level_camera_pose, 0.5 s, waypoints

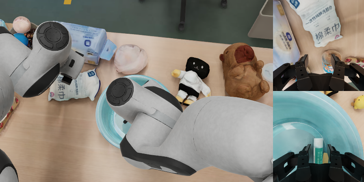R 48 971 172, 26 96 -4, 65 -21 -73, 36. L -276 906 327, -30 95 11, -36 -1 -93, 50. Camera 1020, 0 96 27, 100 0 0
R512743293526596496565479427036 L431727332470595511464499407050

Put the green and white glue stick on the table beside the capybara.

R513747293526596496565479427036 L432717332493600503463500407050
